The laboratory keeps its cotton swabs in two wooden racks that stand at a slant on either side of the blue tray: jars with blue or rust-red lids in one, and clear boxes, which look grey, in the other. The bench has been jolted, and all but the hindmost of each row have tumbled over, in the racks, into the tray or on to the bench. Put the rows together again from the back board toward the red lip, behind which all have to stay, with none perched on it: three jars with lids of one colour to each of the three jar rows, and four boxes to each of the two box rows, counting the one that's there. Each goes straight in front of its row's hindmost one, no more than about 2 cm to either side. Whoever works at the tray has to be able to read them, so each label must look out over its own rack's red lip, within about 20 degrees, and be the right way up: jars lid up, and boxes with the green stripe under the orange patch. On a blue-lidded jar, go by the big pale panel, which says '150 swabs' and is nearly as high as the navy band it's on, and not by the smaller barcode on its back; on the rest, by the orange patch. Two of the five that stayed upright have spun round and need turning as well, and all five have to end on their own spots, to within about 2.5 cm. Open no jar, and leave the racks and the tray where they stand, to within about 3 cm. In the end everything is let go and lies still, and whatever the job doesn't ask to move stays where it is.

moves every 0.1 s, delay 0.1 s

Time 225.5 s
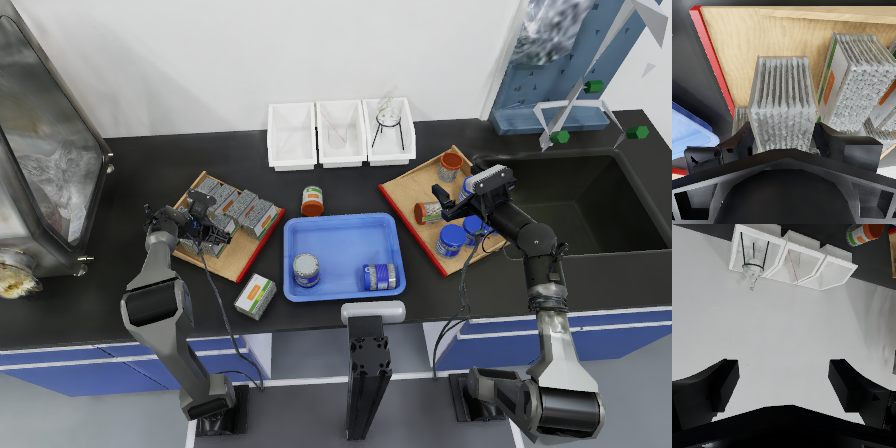C556 R562668389458528586412509454083 L419733399521586546409500541045

R492520505492496504500
R495511502496498502500
R497504500
R497501499
R498500500
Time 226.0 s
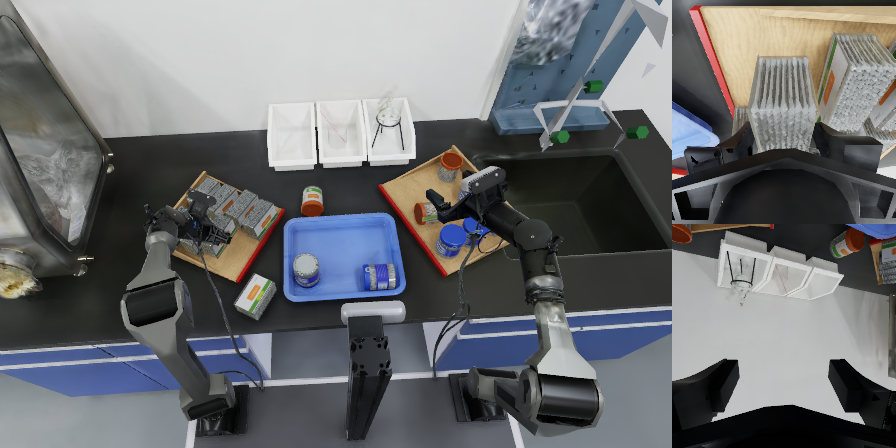C556 R560673390454532583413502451083 L419733399521586546409500541045

hold
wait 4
L498509501
L497517502
L496522502
L496522503
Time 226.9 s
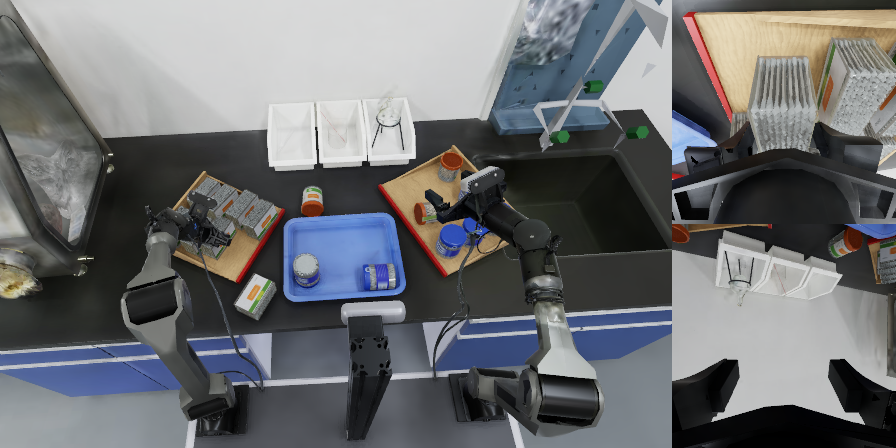C556 R560673390453532582413502450083 L418737399520587546409499542045

L496518504
L496515504
L497511503
L498509503
L500505502
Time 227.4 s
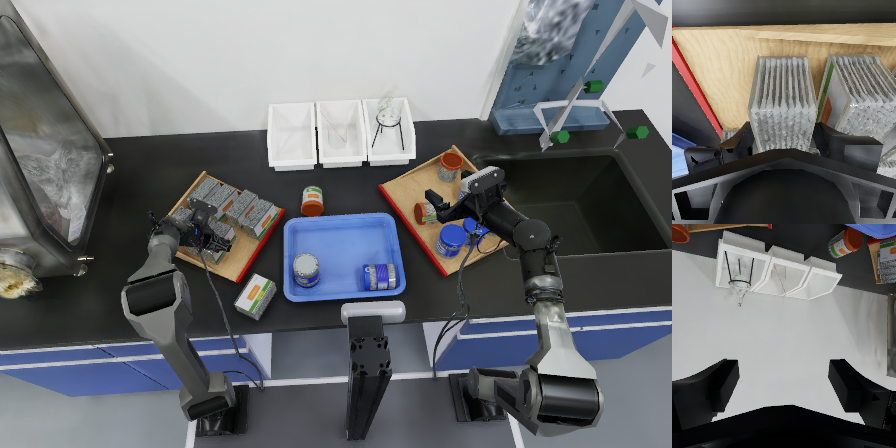C556 R560673390453532582413502450083 L417743400520587546409498542045

L501502501
hold
hold
L502501500500499499514
L501501499500500499510
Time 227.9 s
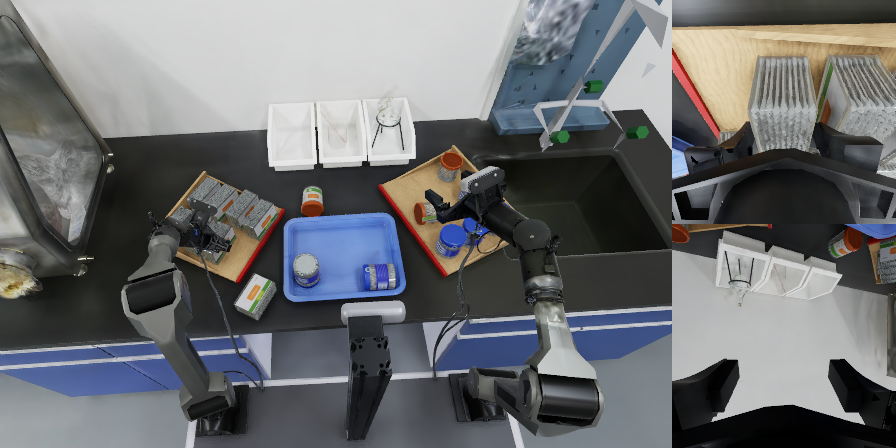C556 R560673390453532582413502450083 L416744400520586547409499541048

L501500499500500499506
hold
hold
hold
hold
